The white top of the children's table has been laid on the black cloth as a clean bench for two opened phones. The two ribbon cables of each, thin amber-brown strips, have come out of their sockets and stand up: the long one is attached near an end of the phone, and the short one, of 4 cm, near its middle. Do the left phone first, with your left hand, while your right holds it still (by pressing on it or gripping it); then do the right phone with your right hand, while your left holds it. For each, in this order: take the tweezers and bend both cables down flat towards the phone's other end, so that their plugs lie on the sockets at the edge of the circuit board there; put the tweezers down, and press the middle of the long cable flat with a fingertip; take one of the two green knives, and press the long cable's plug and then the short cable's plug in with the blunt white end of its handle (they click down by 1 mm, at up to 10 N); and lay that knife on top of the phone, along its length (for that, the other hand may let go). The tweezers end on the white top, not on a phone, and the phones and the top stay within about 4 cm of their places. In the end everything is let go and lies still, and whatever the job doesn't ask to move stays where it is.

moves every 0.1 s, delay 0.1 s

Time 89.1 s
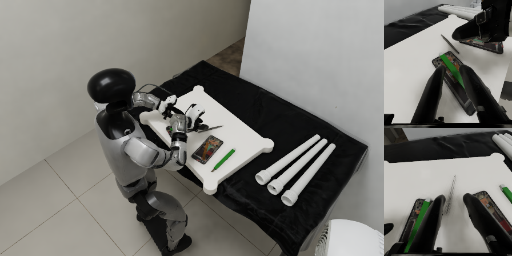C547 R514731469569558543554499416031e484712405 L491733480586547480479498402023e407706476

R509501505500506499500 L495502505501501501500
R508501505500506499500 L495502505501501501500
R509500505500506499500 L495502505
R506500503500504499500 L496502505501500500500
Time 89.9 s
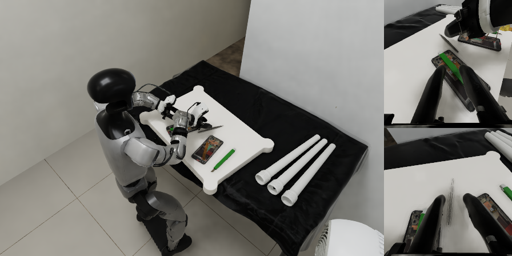C547 R519733472573559534543499410031e483709411 L489733480586547478476499403023e406705476

R504499503 L498500503
R504498503500502499500 L499499502
R504498504500503498500
R503498504
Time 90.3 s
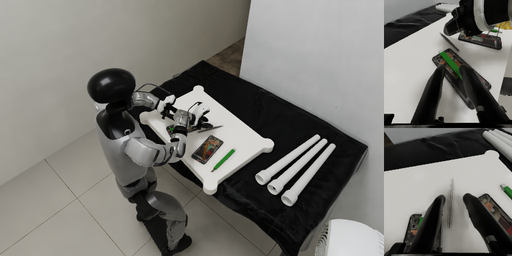C547 R520733472574559532541499409031e483708412 L489734481585547478475499403023e406705476

R503499503
R503498502500501499500
R502497503
R502498504501501499500
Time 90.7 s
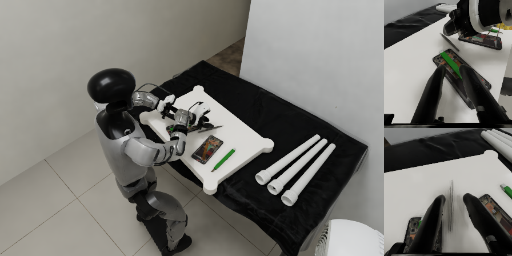C547 R521734473575559530539499408031e482707413 L489733481586547478476499403023e406705476

R502499504
R502498503
R502497503500501498500
R502497503
